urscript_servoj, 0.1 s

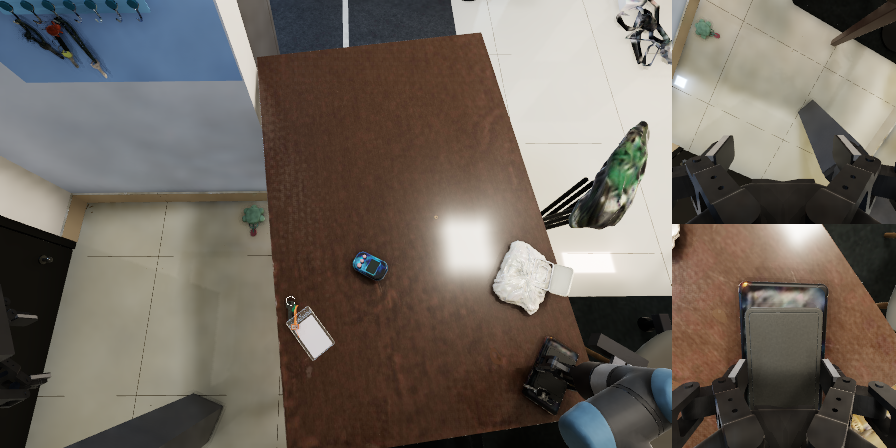R joints -225 -48 82 -123 -90 -33, 599 -651 29, 0 1 -100, -20 -98 0, 61. L joints -203 -116 117 -90 -91 18, 328 254 307, -2 -1 -100, -66 -75 2, 85. Camera 508 -160 846, 29 11 -95, 35 -94 0
servoj([-3.9205, -0.8378, 1.4278, -2.1520, -1.5725, -0.5729]) # right
rq_move(71) # right
servoj([-3.5438, -2.0321, 2.0356, -1.5624, -1.5819, 0.3142]) # left
rq_move(0) # left

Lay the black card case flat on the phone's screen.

rq_move(29) # right
